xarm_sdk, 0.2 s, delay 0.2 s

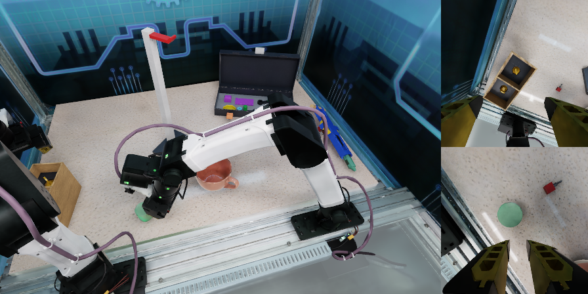R 146 151 67, 20 29 -93, 85 -53 2, 27. L 261 435 228, 23 10 -97, 37 -93 0, 93. Camera -225 73 694, 64 -17 -75, -26 -96 0
right.set_servo_cartesian([145.7, 150.9, 67.2, 178.8, -20.8, 58.5])
right.set_gripper_position(250)
left.set_servo_cartesian([260.5, 434.8, 227.9, -179.7, -14.6, 21.9])
left.set_gripper_position(850)

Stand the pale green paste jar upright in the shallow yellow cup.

right.set_servo_cartesian([151.3, 174.8, 84.2, 180.3, -26.8, 57.8])
left.set_servo_cartesian([260.8, 434.9, 228.0, -179.7, -14.6, 21.9])
